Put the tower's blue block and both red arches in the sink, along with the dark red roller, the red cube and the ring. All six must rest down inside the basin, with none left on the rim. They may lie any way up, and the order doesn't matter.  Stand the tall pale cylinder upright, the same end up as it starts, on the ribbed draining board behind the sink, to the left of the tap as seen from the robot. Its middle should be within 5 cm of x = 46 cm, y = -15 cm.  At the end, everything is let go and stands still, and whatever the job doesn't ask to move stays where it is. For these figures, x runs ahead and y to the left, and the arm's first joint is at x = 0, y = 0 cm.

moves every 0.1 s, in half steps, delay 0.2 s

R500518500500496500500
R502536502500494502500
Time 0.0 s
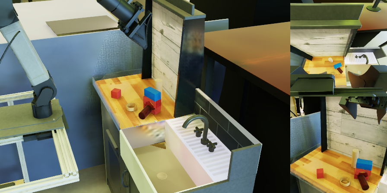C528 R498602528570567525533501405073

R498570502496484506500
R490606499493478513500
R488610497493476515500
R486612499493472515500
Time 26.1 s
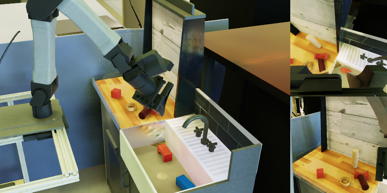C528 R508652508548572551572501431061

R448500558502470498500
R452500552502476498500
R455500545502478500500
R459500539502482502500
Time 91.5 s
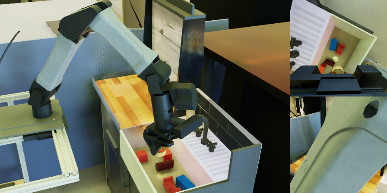C528 R510667467513599489428502431036

R504572494499528508490
R502564496499524508490
R504558494496520506490
R500562494498516506490
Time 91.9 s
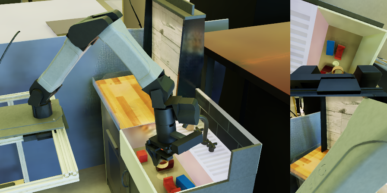C528 R512676467512599488419502441036

R494562496499514508490
R494554496499512508490
R492550499499512508490
R492548497498512506490
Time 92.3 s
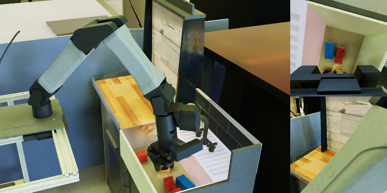C528 R513682467511599488417503445036

R492546497496510506490
R488546499499510508490
R482550499499510510490
R482548499499508512490
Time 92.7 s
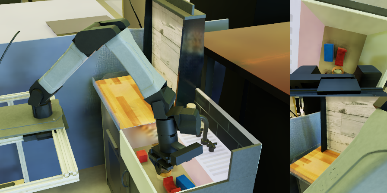C528 R514684466512598487415504447036

R480548499499508512490
R480548499499506512490
R480546499499506512490
R480546499499506512490
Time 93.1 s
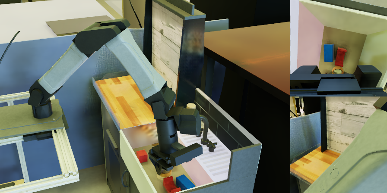C528 R514684466512598487414504448036

R480548499499506512490
R480546499499504512490
R480546499499504512490
R480546499499504512490
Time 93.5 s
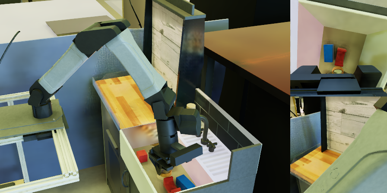C528 R515684466512598487414504449036

R480546499499504512490
R478546502499504512490
R478546502499504512490
R478546502499504512490
R500500500500500500490
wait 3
R492498503500504504490
R477492510499508510490
R471488512499510512490
R476488508499508510490
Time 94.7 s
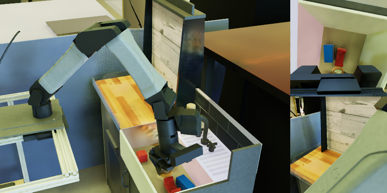C528 R514684466511598487413503450036

R490488505496506502490
R494488504
R494488504
R496488504
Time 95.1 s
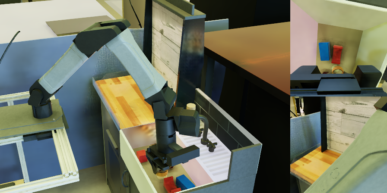C528 R511684467506599487412500453036

R498488504
R500488502
R500492500
R498498500
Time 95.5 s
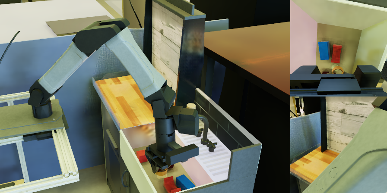C528 R511683468507599486412499453036

R496502500
R496502502
hold
hold
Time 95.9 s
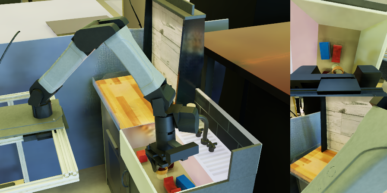C528 R511682468507599485411499454036

hold
R498514500
R498522500
R500528500
R498532500
R496536502
R490542503502500506490
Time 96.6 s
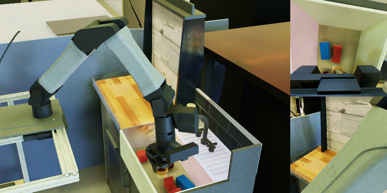C528 R512683467509598485411501454036

R488544505502500506490
R486550505503500508490
R484552505503500508490
R486548505503500508490
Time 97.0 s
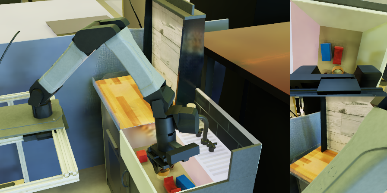C528 R513684467510598484411501454036

R486540505503500508490
R486536505503500508490
R488534505502500506490
R488534505502500506490
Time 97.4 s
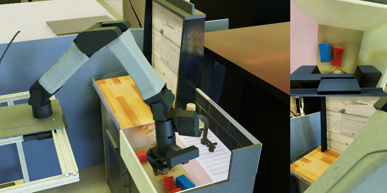C528 R512686467509598485411501454036

R488534505502500506490
R486528505502500506490
R494514502
hold
hold
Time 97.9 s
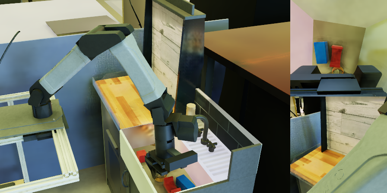C528 R511690468506599486411499454036

hold
R502500500500500500518
R500500500500500500518
R502500500500500500517
hold
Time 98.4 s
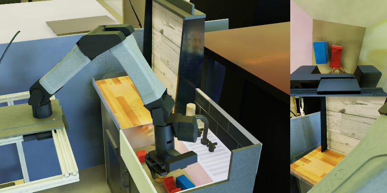C528 R511690468506599486411499454053

hold
hold
hold
hold
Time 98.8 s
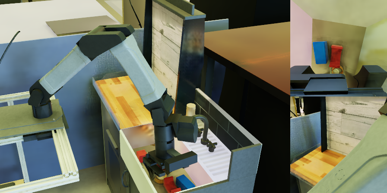C528 R511690468506599486411499454053

R516460493497500492500
R531420488495500484500
R526384494495500486500
R524354498495500486500
R520346499497500488500
R516354497497500490500
R507382491497500490500
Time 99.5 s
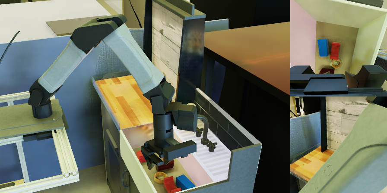C528 R509676469504599487412497453053

R501406486497500490500
R495436480497500490521
R492454478497500490521
R490464477497500490510
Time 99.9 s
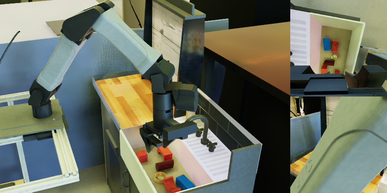C528 R507664470503599487412496453064

R482470475497500492500
R480476477500498494500
R480478479500498494500
R482476479500498494500
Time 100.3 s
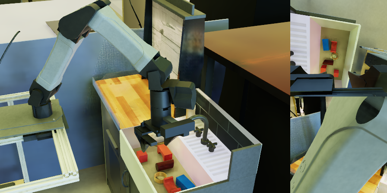C528 R506663468503599486411497454075

R485474483500498494500
R491472487499498492500
R495472490499498492500
R497474490499498492500
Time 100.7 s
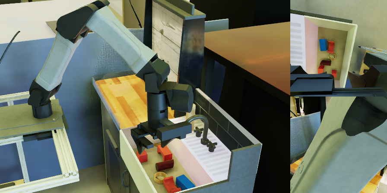C528 R504663466503599487411496454075

R497474490499498492500
R497474490499498492500
R499478492499498492500
R500488496
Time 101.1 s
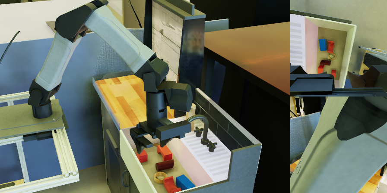C528 R503661466504599486412497453075

hold
R496502504
hold
hold
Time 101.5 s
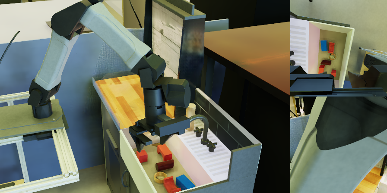C528 R503660465506599486412499453075

hold
hold
hold
hold
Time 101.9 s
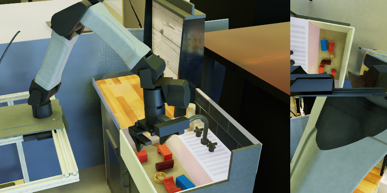C528 R503660465506599486412499452075

hold
hold
hold
hold
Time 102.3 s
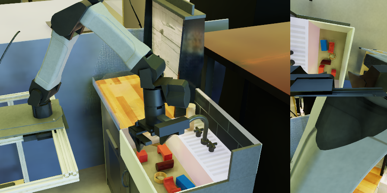C528 R503660465507599486412499452075

hold
hold
hold
hold
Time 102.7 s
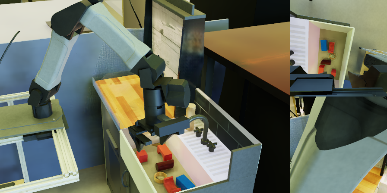C528 R503660465507599486412499452075

done
